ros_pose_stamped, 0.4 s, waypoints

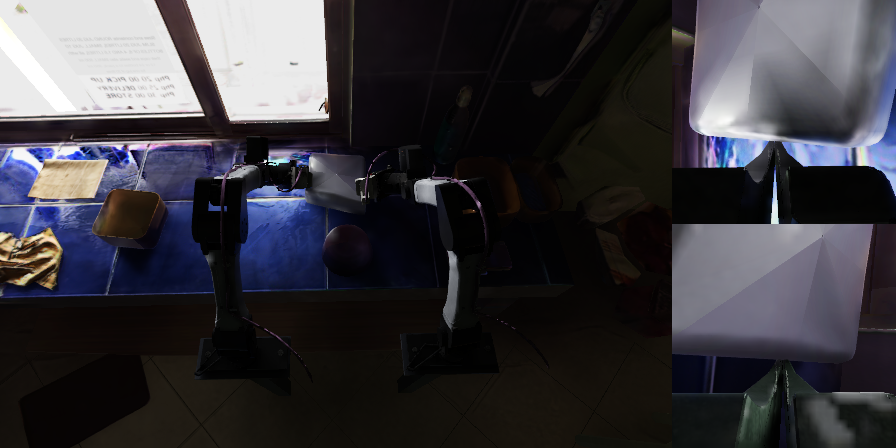R 489 -76 48, 41 76 -50, 69 10 71, 0. L 508 114 44, 31 -81 -50, -82 4 -57, 0. Camera -175 18 983, 48 0 -88, -2 -100 -1
right_pose: {position: {x: 0.4888, y: -0.0757, z: 0.0477}, orientation: {x: -0.450, y: -0.742, z: -0.497, w: 0.028}}
right_gripper: {position: 0.0000}
left_pose: {position: {x: 0.5079, y: 0.1135, z: 0.0442}, orientation: {x: 0.494, y: -0.712, z: 0.484, w: 0.121}}
left_gripper: {position: 0.0000}

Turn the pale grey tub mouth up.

right_pose: {position: {x: 0.4826, y: -0.0678, z: 0.0788}, orientation: {x: -0.442, y: -0.744, z: -0.500, w: 0.041}}
left_pose: {position: {x: 0.5003, y: 0.1036, z: 0.0763}, orientation: {x: 0.487, y: -0.713, z: 0.485, w: 0.136}}
